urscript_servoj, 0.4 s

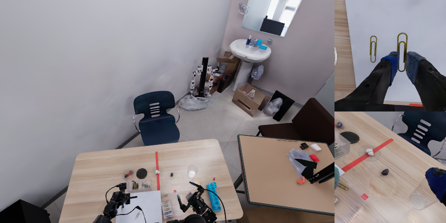R joints -42 31 12 112 2 23 17, 238 -155 226, 82 51 -24, 56 -77 29, 94. L joints -11 -44 33 89 -51 26 65, 251 216 70, 15 -1 -99, 5 -100 2, 8. Camera -83 -59 1281, 67 -4 -74, -9 -100 -3
servoj([-0.7406, 0.5451, 0.2145, 1.9514, 0.0433, 0.4035, 0.2883]) # right
rq_move(0) # right
servoj([-0.1964, -0.7606, 0.5838, 1.5599, -0.8884, 0.4497, 1.1379]) # left
rq_move(234) # left

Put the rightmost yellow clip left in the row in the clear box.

servoj([-0.4093, -0.6234, 0.6586, 1.4181, -0.8176, 0.4547, 1.2537]) # left
rq_move(245) # left
